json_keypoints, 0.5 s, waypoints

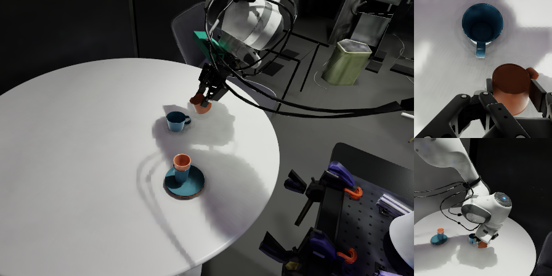R 623 -172 71, 31 29 -91, 74 -67 4, 48. Camera 338 429 519, 28 -68 -68, -88 -46 10
{"arm": {"points": [585.7, -206.7, 179.2, 598.0, -149.6, 69.0, 648.4, -195.1, 72.0]}}

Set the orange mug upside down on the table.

{"arm": {"points": [564.2, -240.4, 129.1, 613.8, -158.5, 51.2, 652.3, -202.2, 51.5]}}
